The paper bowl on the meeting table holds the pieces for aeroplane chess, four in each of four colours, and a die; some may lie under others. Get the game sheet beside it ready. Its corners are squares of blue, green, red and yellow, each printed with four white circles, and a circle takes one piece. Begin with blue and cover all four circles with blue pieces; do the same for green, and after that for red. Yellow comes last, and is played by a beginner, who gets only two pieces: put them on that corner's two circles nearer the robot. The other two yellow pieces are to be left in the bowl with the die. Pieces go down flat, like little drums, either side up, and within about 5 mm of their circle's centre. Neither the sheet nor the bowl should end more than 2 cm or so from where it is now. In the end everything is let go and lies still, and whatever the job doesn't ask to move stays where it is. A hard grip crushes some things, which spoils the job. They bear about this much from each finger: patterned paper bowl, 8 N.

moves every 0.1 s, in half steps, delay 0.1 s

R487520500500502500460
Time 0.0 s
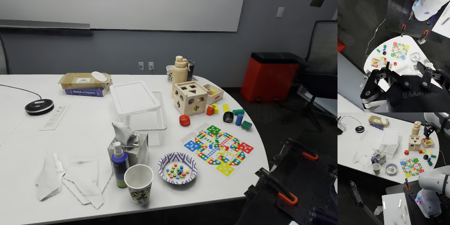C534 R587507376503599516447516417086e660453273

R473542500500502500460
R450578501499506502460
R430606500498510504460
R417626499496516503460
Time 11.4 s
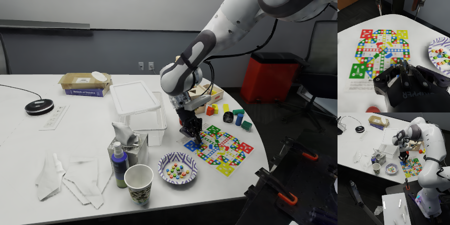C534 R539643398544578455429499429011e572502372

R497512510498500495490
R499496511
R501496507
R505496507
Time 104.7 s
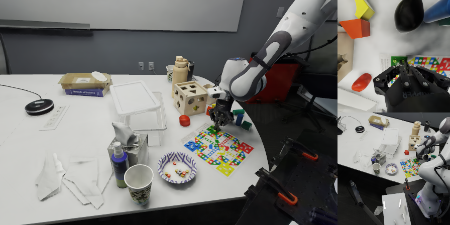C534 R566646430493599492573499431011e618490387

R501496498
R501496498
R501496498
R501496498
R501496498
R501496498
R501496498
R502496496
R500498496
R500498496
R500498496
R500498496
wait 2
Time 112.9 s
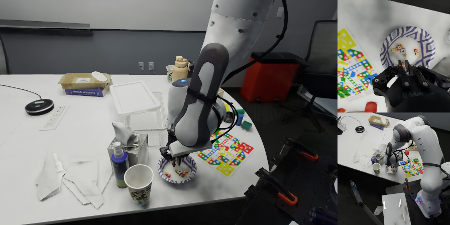C534 R513645371501600499405500468018e556481344

R490508506
R488506505
R491502504
R496502503
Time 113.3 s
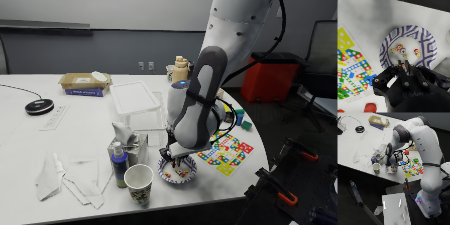C534 R512646371500600500405500467018e556482344

hold
hold
hold
hold
R500498500501498498481
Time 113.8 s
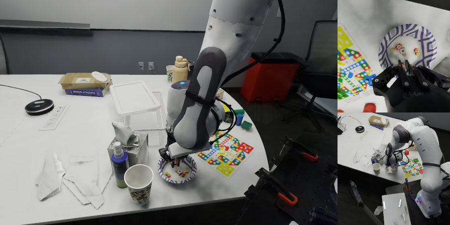C534 R512646372500600500405500468018e556483344

R500498500501498498481
R500498500501498498484
R501498498501498498489
R501472498501498498489
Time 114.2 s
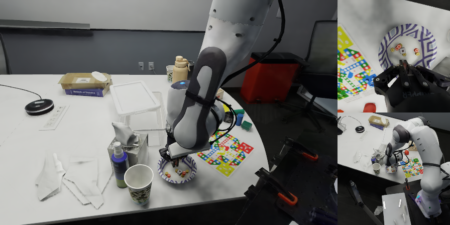C534 R512646372500600500405500467011e556482344

R501444498501498498489
R528414508
R561388516
R612404527496498495490
R650430533494496495490
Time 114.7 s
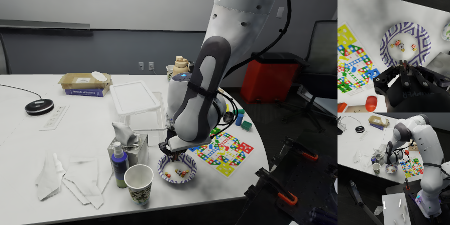C534 R514637375498600502405499468011e560476345

R674458539490494493490
R676476538489494494490
R668484536490494497490
R658486535491494500490
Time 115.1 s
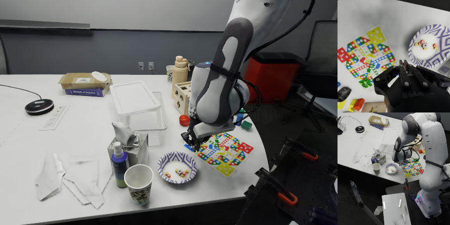C534 R539635384503600497406502467011e571469353

R653486535493492501490
R649486535493492501490
R649486535493492501490
R648486537493494501490
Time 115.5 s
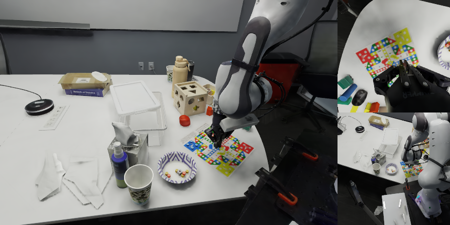C534 R562636391504600493406502465011e583468363

R645492538495494502490
R642498538496494503490
R612520527496494503490
R583542519499494502490
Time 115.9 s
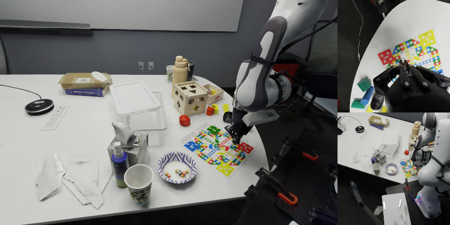C534 R583637398504599490406501465011e594469371

R545554505
R516558499
R501544503
R499526506
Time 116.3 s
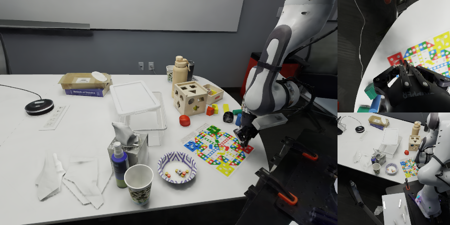C534 R589644398504599490407500464011e598474375

R498512508
R500502509
R499500506
R500500504
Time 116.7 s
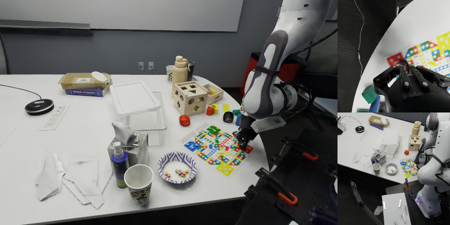C534 R589646398504599490407500464011e598476377

hold
hold
hold
hold
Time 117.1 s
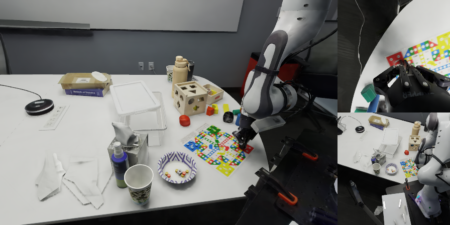C534 R588646399504599491407500462011e597476377

hold
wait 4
R500498500500500500514
R500498500500500500514
R500476500500500500514
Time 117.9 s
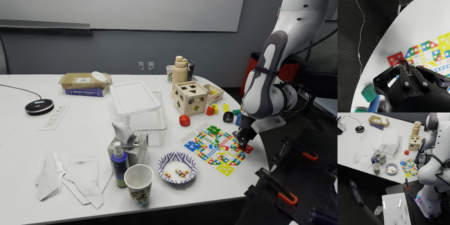C534 R589646399504599491407500462019e597476376

R500454500500500500505
R493414496
R487378486500498500500
R456372459497490501500
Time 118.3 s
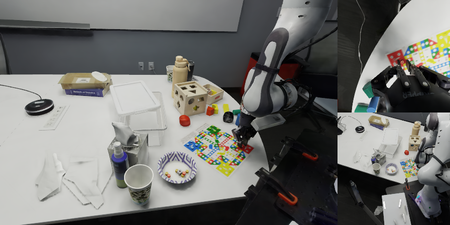C534 R587641401503600493408500462025e597472373

R429378433497482501500
R400412411497474501500
R387444400497470501500
R384470399499470502500
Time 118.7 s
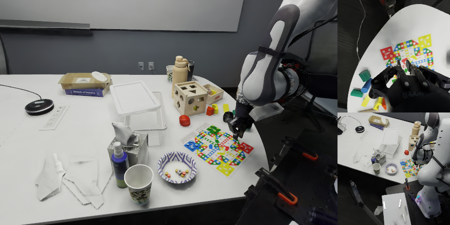C534 R574628394502600494414499450025e593462364

R384484403499470502500
R386490411503470504500
R385492417505470503500
R383496421505470503500
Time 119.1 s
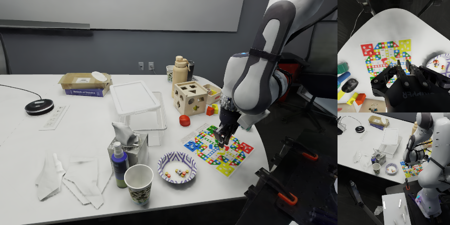C534 R555628380502600495425498434025e583460355

R382500424505470503500
R379502430505470503500
R379508434505470503500
R381522438504476500500
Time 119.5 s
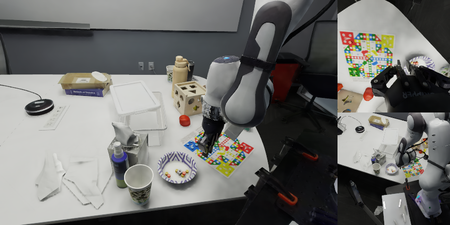C534 R536627367500600498438498422025e573462346

R387536441504480500500
R419562460502490496500
R450582479
R480582499
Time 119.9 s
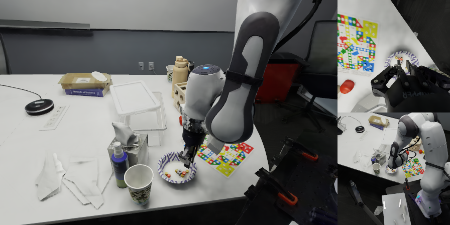C534 R521632358499600500446499416025e564467340

R493574510
R496548512
R494526508
R494510503
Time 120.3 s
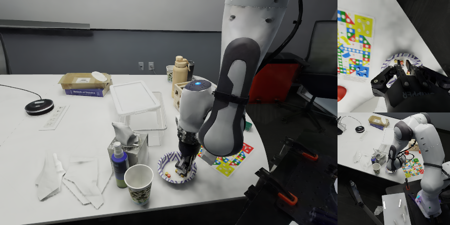C534 R522641359501600500446500416025e559474341

R492502503
R495498502
R496500500
hold
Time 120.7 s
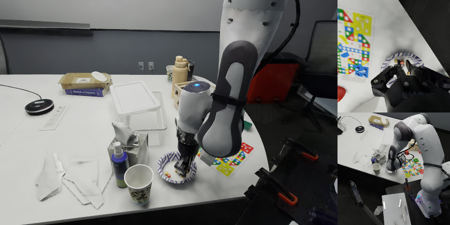C534 R521641359501600500445500416025e559475342

hold
hold
hold
hold
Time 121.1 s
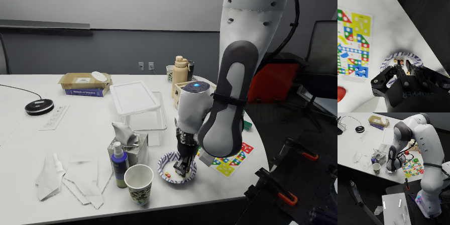C534 R521641359500600500445500417025e559475342

hold
R502506501
R501510503
R502514501
R503518499
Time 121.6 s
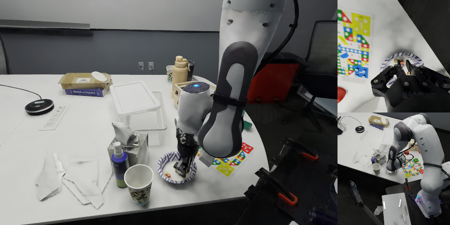C534 R521642359501600500444500417025e558476342

R503514499
R500510500
R497504501
hold
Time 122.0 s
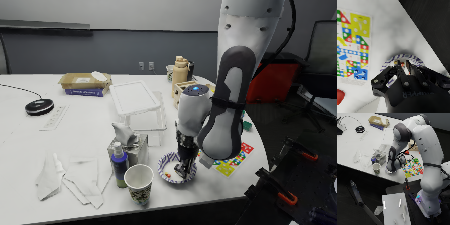C534 R521644359502600499444500417025e558477342

hold
hold
hold
hold
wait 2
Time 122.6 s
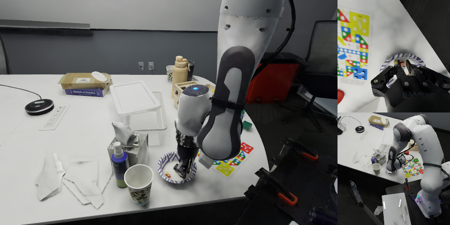C534 R521644359501600500444500417025e558478342

hold
hold
R503500499499498502475
R503498499499498502475
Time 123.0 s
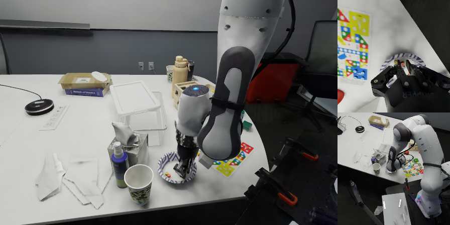C534 R521644359500600500444500417016e558478342

R503498499500498500479
R502498496500498500488
R503474495500498500489
R503448495500498500489
R525420509500500500490
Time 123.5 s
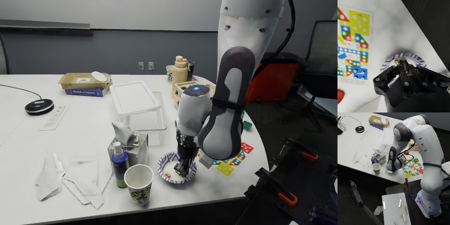C534 R521644359500600500445500417011e559476343

R552396521498502499490
R594410540497508496490
R626432552496510495490
R646458558493514492490
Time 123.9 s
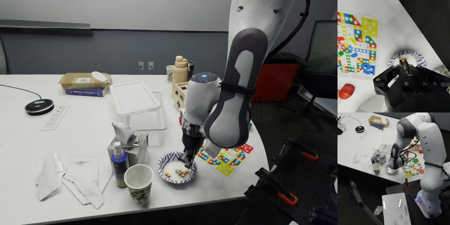C534 R528634365499600500441500419011e566469346

R649476560492516494490
R643486559492518494490
R635488557491520495490
R630488557491520495490
